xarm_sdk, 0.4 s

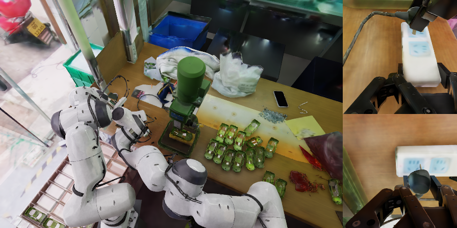R 490 263 65, 32 -17 -93, 41 91 -3, 36. L 517 334 21, -35 -76 -55, -92 39 5, 54. Camera -91 46 1138, 54 3 -84, 8 -100 1
right.set_servo_cartesian([490.2, 263.0, 64.7, -178.3, 21.3, 156.7])
right.set_gripper_position(353)
left.set_servo_cartesian([516.8, 333.6, 20.8, 174.6, -56.2, -108.3])
left.set_gripper_position(522)

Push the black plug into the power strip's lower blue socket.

right.set_servo_cartesian([486.0, 254.7, 66.9, -178.3, 21.3, 156.7])
right.set_gripper_position(0)
left.set_servo_cartesian([516.8, 333.6, 20.9, 174.6, -56.2, -108.3])
left.set_gripper_position(130)
